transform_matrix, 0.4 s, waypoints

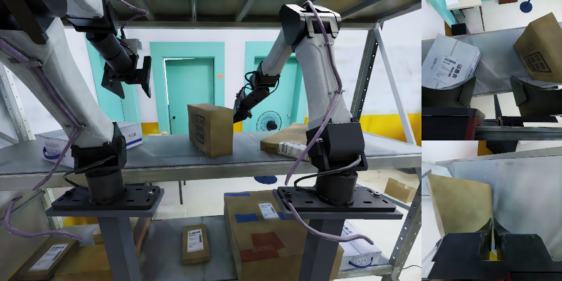R 448 -59 88, 34 70 -63, 28 -72 -64, 3. L 275 269 221, 82 -3 -58, -3 -100 1, 87. Camera -308 3 241, 95 3 -30, 3 -100 -1
right matrix: 0.898 0.285 0.336 0.448 -0.034 -0.715 0.698 -0.059 0.439 -0.638 -0.633 0.088; gripper: 0.003
left matrix: 0.577 -0.031 0.816 0.275 -0.009 -0.999 -0.031 0.269 0.817 0.010 -0.577 0.221; gripper: 0.087

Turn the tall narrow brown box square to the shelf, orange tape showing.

right matrix: 0.931 0.273 0.242 0.463 -0.007 -0.649 0.761 -0.035 0.364 -0.710 -0.602 0.077; gripper: 0.002
